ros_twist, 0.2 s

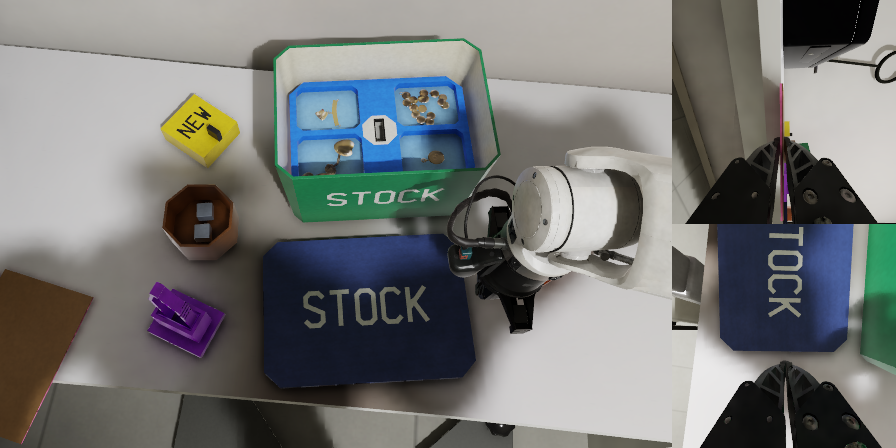R 327 -156 56, -3 14 -99, 99 16 0, 0. L 128 463 2, 99 -12 0, 0 0 100, 3. Camera 88 12 787, 39 4 -92, 9 -100 0

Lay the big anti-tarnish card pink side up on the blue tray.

right_twist: {linear: {x: 0.000, y: 0.000, z: 0.000}, angular: {x: 0.00, y: 0.00, z: 0.00}}
right_gripper: {position: 0.000}
left_twist: {linear: {x: 0.001, y: 0.001, z: 0.123}, angular: {x: 0.00, y: 0.01, z: -0.01}}
left_gripper: {position: 0.000}
